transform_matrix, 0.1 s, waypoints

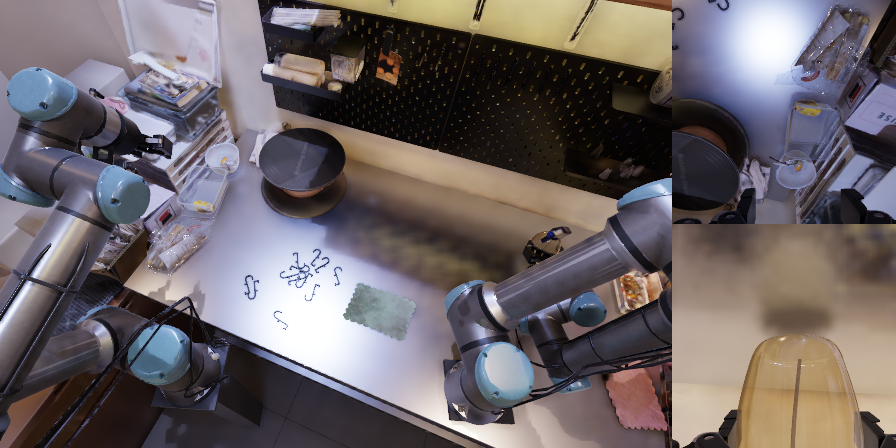R 420 -623 66, 88 -10 -47, 12 99 0, 80. L 381 419 437, 49 -2 -87, 0 100 -2, 62. Camera -192 -24 1038, 56 3 -83, 6 -100 0
right matrix: -0.467 0.115 0.877 0.420 0.058 0.993 -0.100 -0.623 -0.882 0.004 -0.470 0.066; gripper: 0.080
left matrix: -0.872 0.000 0.489 0.381 -0.008 1.000 -0.015 0.419 -0.489 -0.017 -0.872 0.437; gripper: 0.062

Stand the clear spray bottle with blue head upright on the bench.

right matrix: -0.469 0.120 0.875 0.420 0.058 0.993 -0.105 -0.624 -0.881 0.002 -0.472 0.060; gripper: 0.041
left gripper: 0.032
